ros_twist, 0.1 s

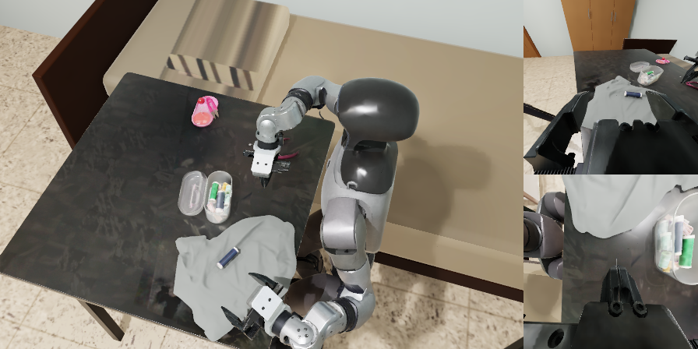R 209 -45 69, -6 36 -93, 99 12 -2, 1. L 164 275 141, 89 -38 -26, -37 -92 9, 81. Camera 17 590 1054, 17 -55 -82, -95 -30 0

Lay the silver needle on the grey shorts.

right_twist: {linear: {x: -0.014, y: 0.185, z: 0.005}, angular: {x: 0.24, y: -0.01, z: -0.01}}
right_gripper: {position: 0.000}
left_twist: {linear: {x: 0.000, y: 0.000, z: 0.000}, angular: {x: 0.00, y: 0.00, z: 0.00}}
left_gripper: {position: 0.081}
